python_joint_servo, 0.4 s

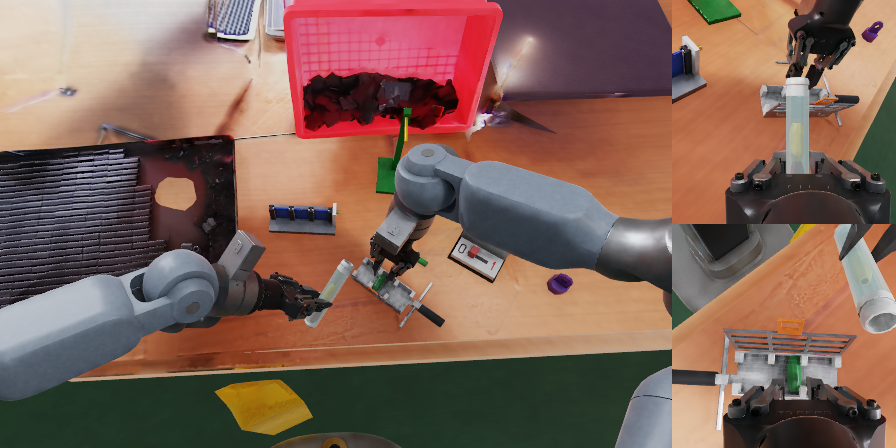R joints 27 54 -78 86 11 7 -69, 447 -115 32, -17 14 -97, 62 78 0, 23. L joints -17 -34 70 -114 -98 36 -3, 389 3 85, 12 -64 -76, -75 -56 36, 25. Camera 155 0 901, 43 -3 -90, -5 -100 1
right.servo_j([0.480, 0.938, -1.362, 1.492, 0.189, 0.117, -1.207])
right.gripper.move(0.023)
left.servo_j([-0.298, -0.599, 1.225, -1.994, -1.712, 0.627, -0.054])
left.gripper.move(0.025)

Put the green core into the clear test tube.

right.servo_j([0.484, 0.956, -1.408, 1.482, 0.195, 0.123, -1.169])
left.gripper.move(0.000)
